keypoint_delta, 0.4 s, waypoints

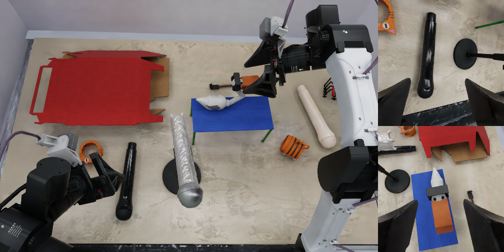R 165 603 411, -90 42 10, 12 3 99, 76. L -186 717 176, 31 68 66, 87 -49 9, 86. Camera 862, 3 91 41, 100 -3 0

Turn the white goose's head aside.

R475536508504489484486488476 L500500500
